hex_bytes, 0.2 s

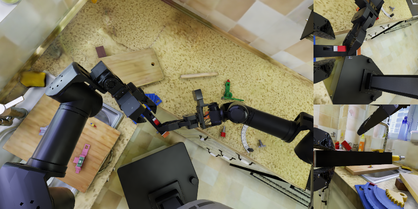R 112 693 34, -96 16 -23, 10 97 23, 32. L 59 617 76, 56 75 -35, -72 23 -66, 40. Camera 799, 14 97 19, 99 -14 0

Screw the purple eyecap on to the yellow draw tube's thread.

7E58177B280A7C07A8FFF7C888A7D08087C47DF641
